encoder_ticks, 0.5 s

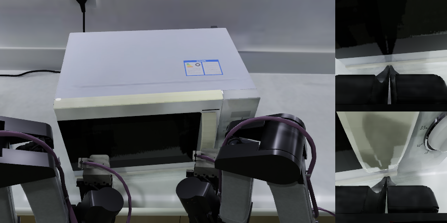R joints 67 114 16 74 73 19, 250 -129 20, 98 -13 -12, -12 -99 7, 0. L joints -72 102 9 63 -73 -27, 218 143 24, 99 4 -16, 4 -100 -4, 0. Camera -255 -13 714, 73 -2 -68, -1 -100 2
2811,3340,2235,2885,2881,2261,0,1225,3211,2148,2762,1222,1740,0

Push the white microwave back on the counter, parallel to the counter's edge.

2791,3318,2279,2907,2933,2270,0,1245,3191,2196,2764,1148,1731,0
